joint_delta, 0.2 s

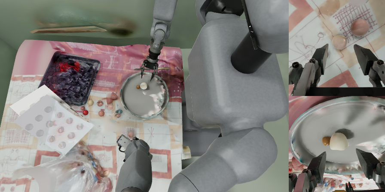R joints -140 -19 40 117 -140 -5 -6, 243 -202 74, 25 54 -81, -95 29 -10, 56. L joints -45 -62 134 -115 -118 1 -21, 336 193 66, 17 -13 -98, -58 -81 1, 46. Camera 261 208 1064, 0 -29 -96, -100 1 0

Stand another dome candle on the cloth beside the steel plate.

R509491505528522550482502 L466526495473501529495501
